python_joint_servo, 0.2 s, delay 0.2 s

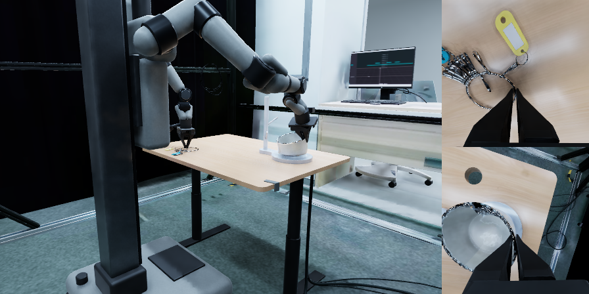R joints -30 37 -26 -85 45 62 2, 555 -268 91, 42 5 -91, 27 -96 8, 7. L joints -71 40 -112 -79 -77 -32 -10, 324 253 12, 1 0 -100, 35 94 0, 6. Camera -503 -929 316, 65 73 -21, 75 -67 0
right.servo_j([-0.526, 0.645, -0.456, -1.481, 0.786, 1.079, 0.041])
right.gripper.move(0.007)
left.servo_j([-1.244, 0.700, -1.960, -1.378, -1.336, -0.555, -0.167])
left.gripper.move(0.006)

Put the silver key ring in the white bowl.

right.gripper.move(0.000)
left.servo_j([-1.272, 0.727, -1.955, -1.412, -1.293, -0.573, -0.184])
left.gripper.move(0.000)
